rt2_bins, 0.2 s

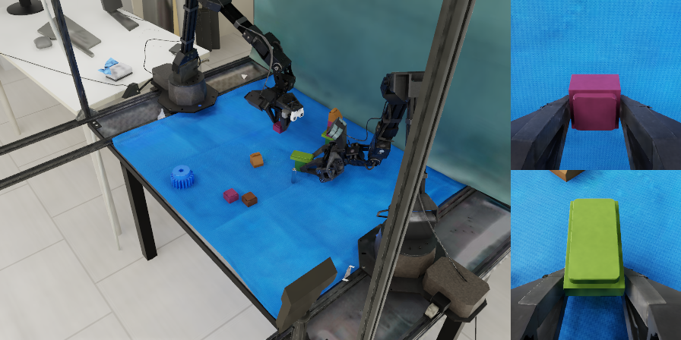R 73 -61 18, -44 79 -43, 87 48 -1, 31. L 105 91 65, -1 0 -100, -6 100 0, 31. Camera -711 -804 891, 48 60 -64, 78 -63 0

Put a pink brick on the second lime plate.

0 128 128 128 128 128 128 201 121 111 134 127 128 99 201
